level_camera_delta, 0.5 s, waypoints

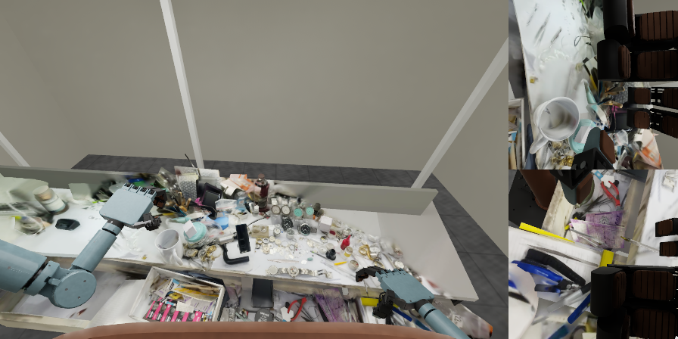R 390 770 266, -21 93 -29, -20 -33 -92, 102, tips -76 -56 119, -103 -169 115, -82 -187 109, -14 -81 61, 5 -92 52. L -325 544 453, -3 97 25, -10 -25 96, 34, tips -72 78 104, -74 120 110, -52 134 110, -12 83 61, 8 92 53. Base. Camera 794, 0 63 78, 100 1 0

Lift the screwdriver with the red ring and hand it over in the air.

R501502500500500500499t500500500i500500500r500500500l500500501 L500500500500500500502t500501499m500499500r500500500 B500500500
